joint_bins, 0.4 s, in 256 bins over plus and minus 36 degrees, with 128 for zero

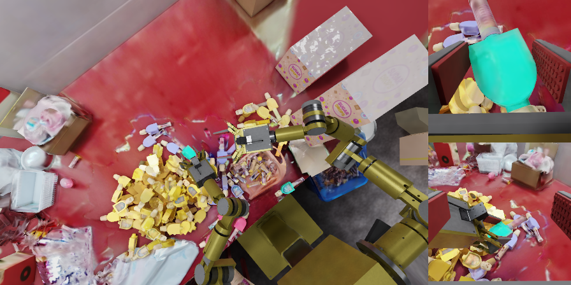R joints -34 88 -122 78 -125 58 -20, 656 -13 418, 50 79 -35, 85 -53 1, 82. L joints -141 -106 149 -67 4 80 -49, 727 91 221, 74 -4 -68, -17 -98 -13, 54. Camera 603 42 1304, 8 -6 -100, -64 -77 0

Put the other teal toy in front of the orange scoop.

128 128 128 128 128 128 128 255 136 128 133 95 101 149 152 115
